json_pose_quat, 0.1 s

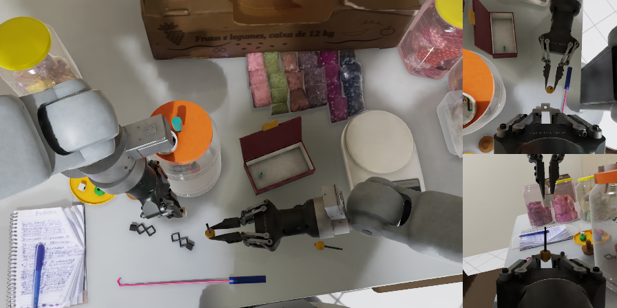R 245 59 113, 7 97 -23, 97 -12 -20, 17. L 277 112 204, -19 -30 -94, -98 -6 21, 13. Camera 100 53 980, 32 -6 -95, -17 -99 0
{"right": {"position": [0.245, 0.059, 0.113], "rotation": [0.468, -0.627, -0.473, -0.405], "gripper": 0.017}, "left": {"position": [0.277, 0.112, 0.204], "rotation": [0.175, 0.726, -0.664, 0.031], "gripper": 0.013}}

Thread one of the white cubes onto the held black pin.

{"right": {"rotation": [0.468, -0.628, -0.473, -0.405], "gripper": 0.002}, "left": {"position": [0.264, 0.101, 0.203], "rotation": [0.179, 0.727, -0.663, 0.022], "gripper": 0.000}}
